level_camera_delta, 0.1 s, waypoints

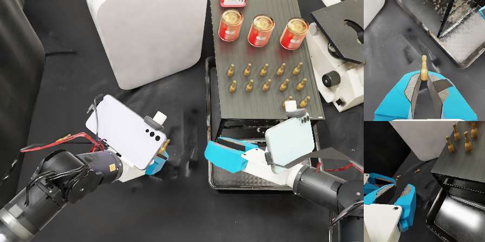R 87 682 237, -66 52 54, 75 53 41, 26. L -39 735 235, 41 83 38, 75 -7 -65, 11. Camera 886, 1 92 40, 100 -2 0

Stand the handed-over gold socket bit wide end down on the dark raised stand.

R477506496496496508501 L517490496512506497490
